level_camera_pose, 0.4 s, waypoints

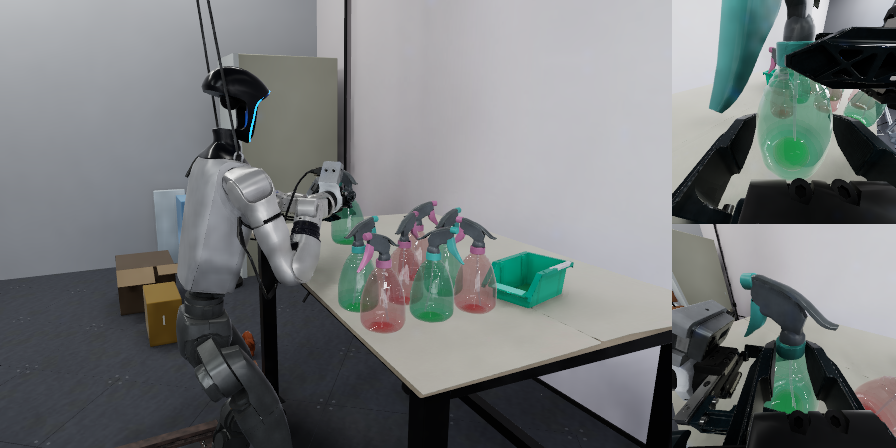R 29 214 1287, 47 1 89, 89 -1 -46, 30. L 22 268 1294, 85 10 -52, -52 -2 -85, 76. Camera 409, 0 22 98, 100 0 0
R507553572547501589589499454030 L506567574585510448448498415076

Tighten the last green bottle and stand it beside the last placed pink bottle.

R507553572550501586586499450000 L505567573587510452452497412037
